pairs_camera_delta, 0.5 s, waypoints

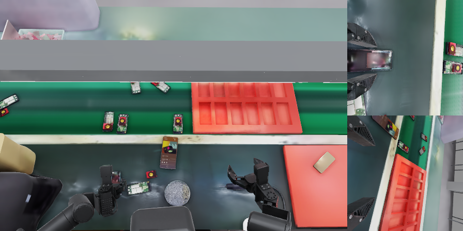R 286 191 1170, -24 -47 85, 96 -24 14, 108. L -273 312 1299, -5 -7 100, 100 -8 4, 63. Camera 1334, 1 -41 -91

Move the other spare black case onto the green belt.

L: position x=+0 y=+1 z=+1 rotation rx=-0.2 ry=+0.0 rz=+0.0 grip=-24
